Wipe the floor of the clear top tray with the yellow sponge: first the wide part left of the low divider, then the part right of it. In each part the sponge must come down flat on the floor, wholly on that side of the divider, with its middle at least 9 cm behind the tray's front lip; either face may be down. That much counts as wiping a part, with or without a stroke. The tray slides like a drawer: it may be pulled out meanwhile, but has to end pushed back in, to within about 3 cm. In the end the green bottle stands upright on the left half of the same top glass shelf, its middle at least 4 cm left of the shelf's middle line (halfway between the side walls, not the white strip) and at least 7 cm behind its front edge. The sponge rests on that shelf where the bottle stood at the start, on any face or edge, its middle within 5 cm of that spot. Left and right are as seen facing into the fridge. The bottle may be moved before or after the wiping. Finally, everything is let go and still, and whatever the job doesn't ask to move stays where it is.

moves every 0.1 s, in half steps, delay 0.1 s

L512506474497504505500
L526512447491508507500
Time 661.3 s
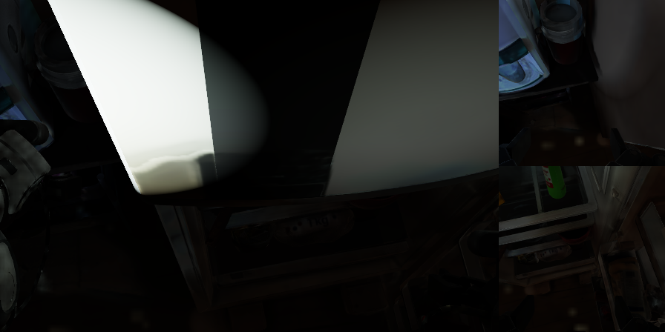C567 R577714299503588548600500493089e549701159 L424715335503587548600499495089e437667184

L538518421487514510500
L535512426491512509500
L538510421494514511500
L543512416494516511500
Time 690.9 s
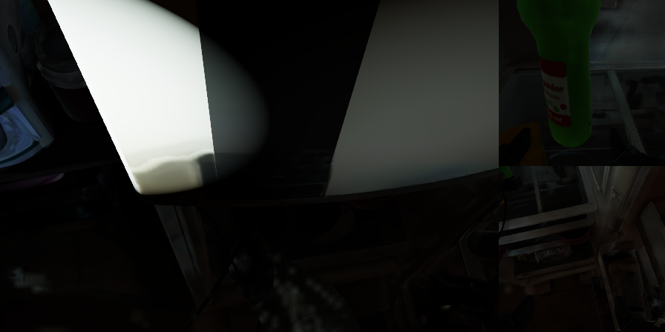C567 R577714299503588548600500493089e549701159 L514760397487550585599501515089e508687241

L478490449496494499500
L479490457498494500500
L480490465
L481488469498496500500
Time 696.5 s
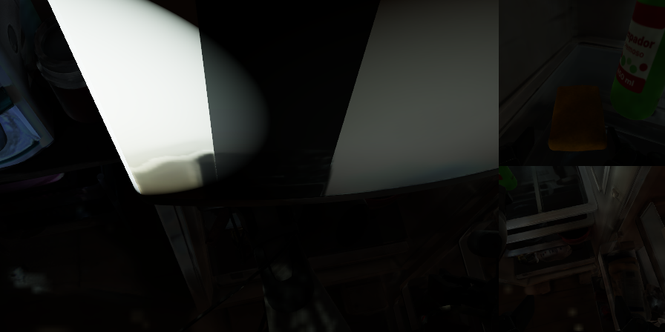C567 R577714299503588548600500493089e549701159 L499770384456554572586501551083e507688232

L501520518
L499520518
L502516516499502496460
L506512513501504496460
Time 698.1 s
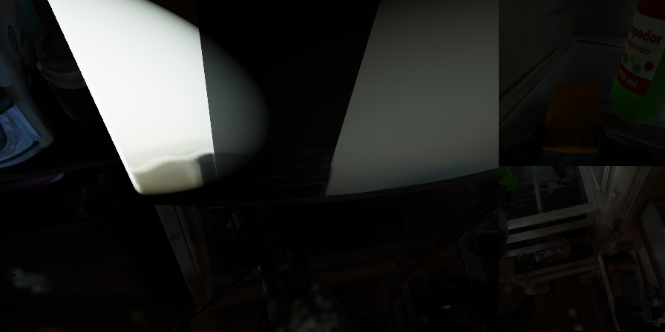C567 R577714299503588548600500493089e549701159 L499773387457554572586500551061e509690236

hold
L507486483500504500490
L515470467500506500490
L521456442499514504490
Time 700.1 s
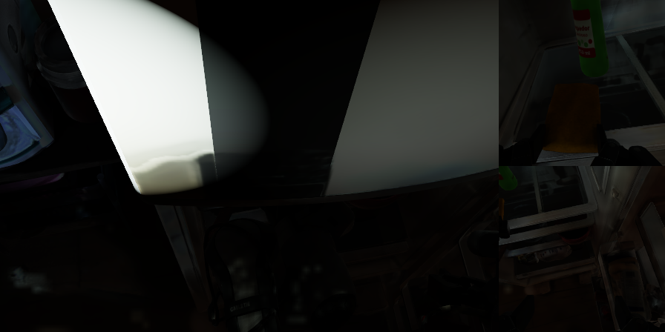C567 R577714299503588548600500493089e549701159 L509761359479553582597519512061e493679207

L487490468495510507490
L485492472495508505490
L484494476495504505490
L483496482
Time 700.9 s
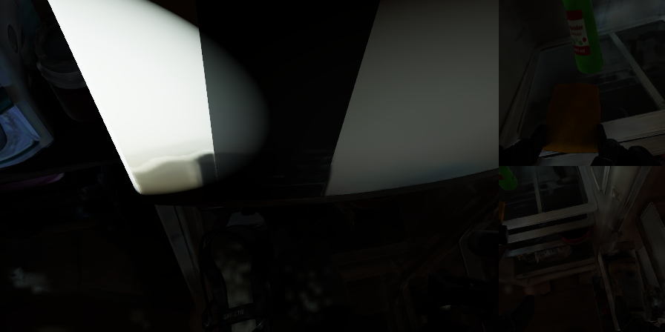C567 R577714299503588548600500493089e549701159 L510760356482553583597522507061e490677205

L490500489
L495502493
L497502496
hold
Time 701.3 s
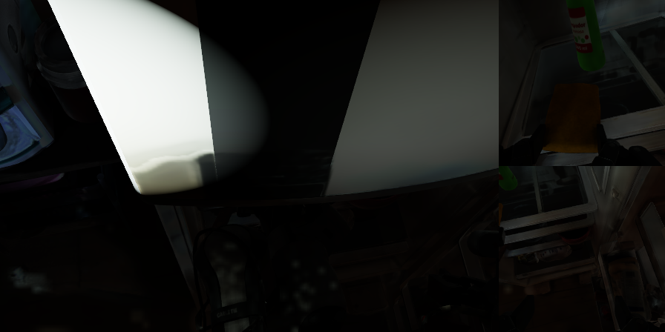C567 R577714299503588548600500493089e549701159 L508760354483555582597522506061e488674205

hold
hold
L502496502
L503496504
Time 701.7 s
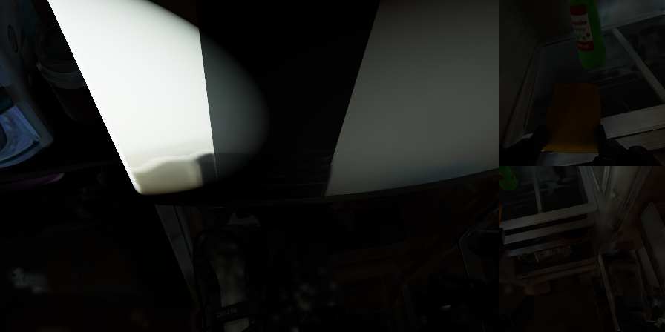C567 R577714299503588548600500493089e549701159 L508760354482555581597523506061e487674205

L503496504
L503496504
L503496504
L501496504
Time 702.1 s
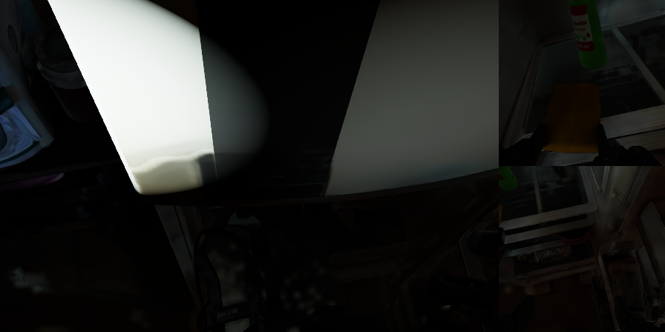C567 R577714299503588548600500493089e549701159 L508760354482555581597522507061e487674205

L501498504
L498498502
L498498502
hold
hold
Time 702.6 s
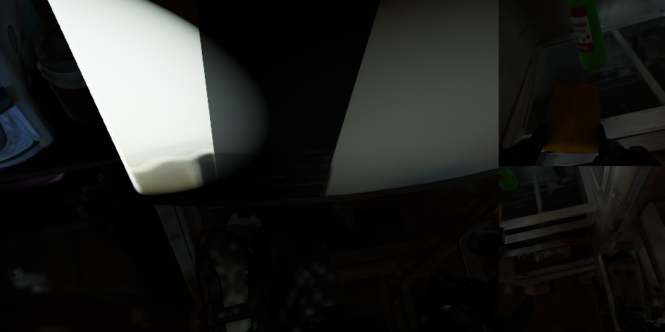C567 R577714299503588548600500493089e549701159 L508760354482555582597522507061e487674204

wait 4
Le500500500
L500502500500502502490e500502500
L502500500501504504490e502502498
L502498500499506506490e501504496
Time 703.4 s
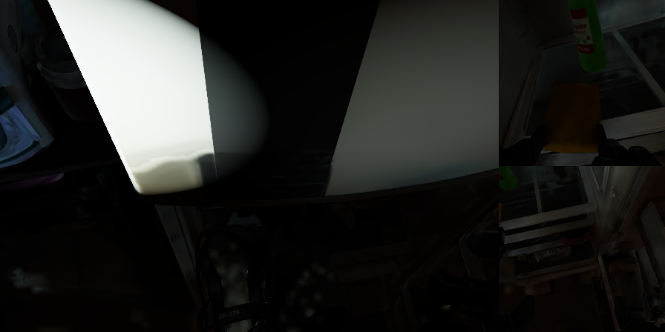C567 R577714299503588548600500493089e549701159 L508759354481554582597523507061e488675204

L504494499500510510490e501508492
L506490499500512514490e500510488
L508486497501516518490e498512484
L510482496499518520490e497516480
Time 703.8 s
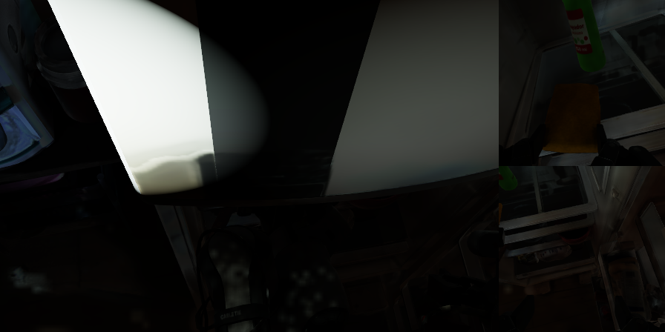C567 R577714299503588548600500493089e549701159 L508759354481553583596527504061e488676204

L512480496500520524490e497518478
L512476496500522526490e496520474
L511474494501524530490e494522473
L511470494501526532490e493524471
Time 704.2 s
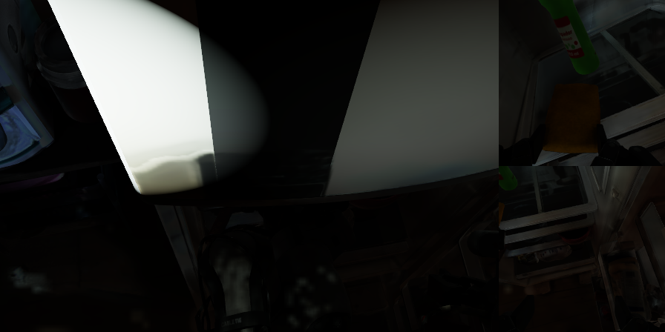C567 R577714299503588548600500493089e549701159 L510757354482552584592539496061e487677202

L511468494501528534490e493524469
L509466494502528536490e491526467
L509462493504530538490e491528467
L509460493505530542490e488528465
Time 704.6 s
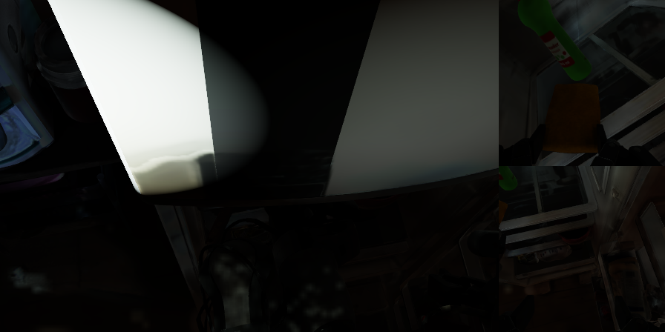C567 R577714299503588548600500493089e549701159 L512754353484549586583554485061e487680198

L509456491505532544490e486530464
L507454491505532544490e486532462
L507450491505532546490e484532460
L506448489506534548490e482534460
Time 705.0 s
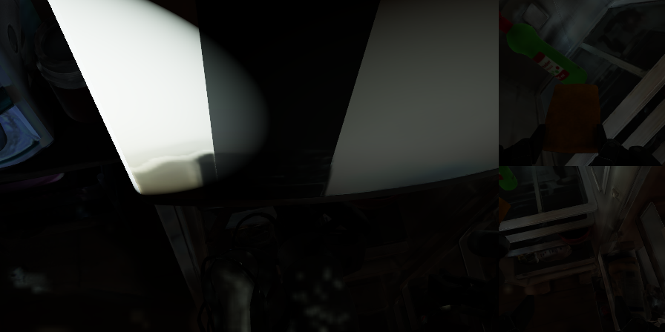C567 R577714299503588548600500493089e549701159 L515750352487545588567570474061e486684194

L506446489508534549490e482534460
L506444487508534551490e480536461
L508442487510534553490e478536461
L508440485510534553490e478536461
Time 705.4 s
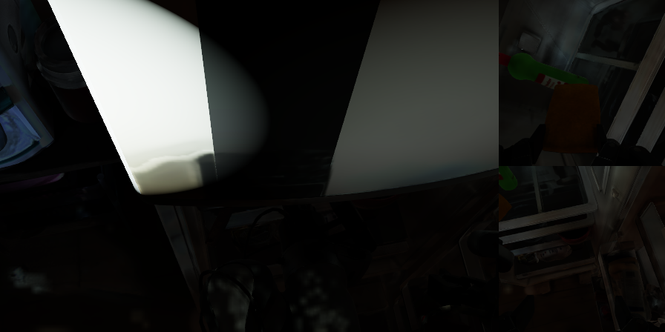C567 R577714299503588548600500493089e549701159 L517744350490541591543584467061e484688190

L508438485511534555490e476538461
L507436483511534555490e476538461
L507436483513534557490e474540464
L507434481515534556490e474540464
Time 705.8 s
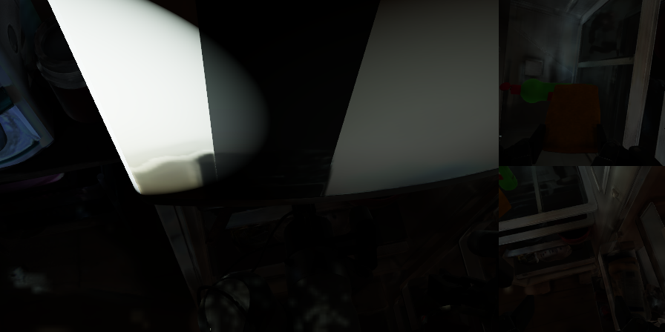C567 R577714299503588548600500493089e549701159 L520738348493535593514593466061e482693185

L507432479515532558490e472540464
L507432479515532558490e472540466
L506430477517530558490e470540466
L504430475517530558490e471540468
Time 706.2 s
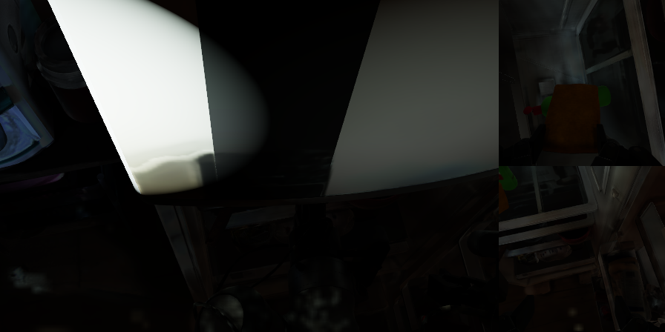C567 R577714299503588548600500493089e549701159 L523731345498530596482594471061e479698181

L504430475519528558490e471540468
L502430473519528558490e469540470
L502430473521526557490e469540472
L500430472521524557490e469540472
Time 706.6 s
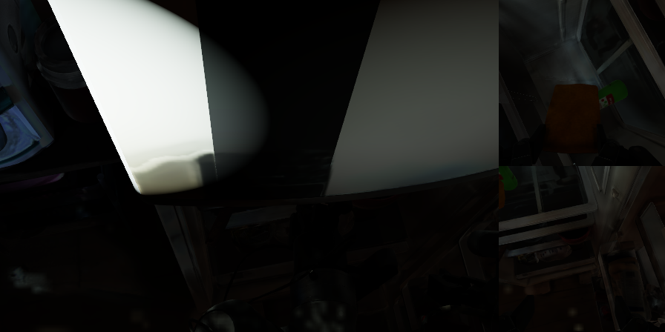C567 R577714299503588548600500493089e549701159 L526724342504524597453586481061e475704177

L498430472521522557490e470540474
L497430470523522555490e468538477
L497430470523520553490e468538479
L495432470523518553490e468536479
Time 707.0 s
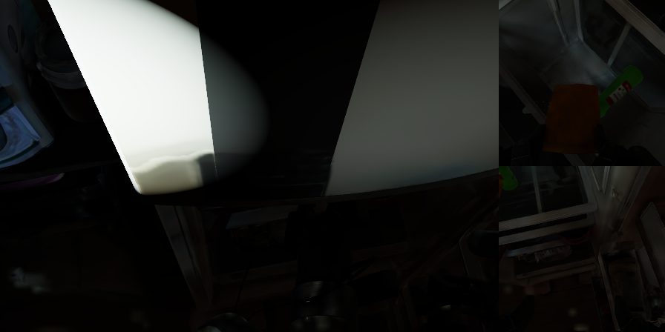C567 R577714299503588548600500493089e549701159 L529717337508517598430571493061e472709174

L493434471522518551490e469534481
L493436471524516549490e471534482
L491438471524514549490e471532482
L489438471524514547490e471532484
